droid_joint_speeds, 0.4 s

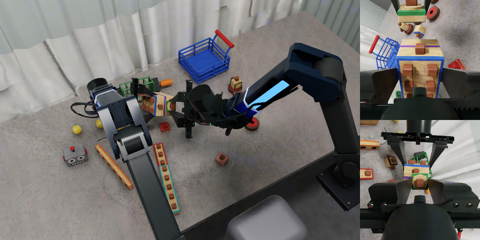R joints 40 119 58 31 19 131, 433 36 179, 82 28 -49, 57 -35 75, 31. L joints -4 150 115 -40 59 -47, 503 65 129, 4 -86 -51, -55 40 -73, 63. Camera -169 354 1037, 51 -29 -81, -51 -86 -1

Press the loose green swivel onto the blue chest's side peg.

[0.03, 0.13, 0.06, 0.14, 0.03, 0.03, 1.00, 0.00, 0.00, 0.01, 0.00, 0.00, 0.00, 0.73]
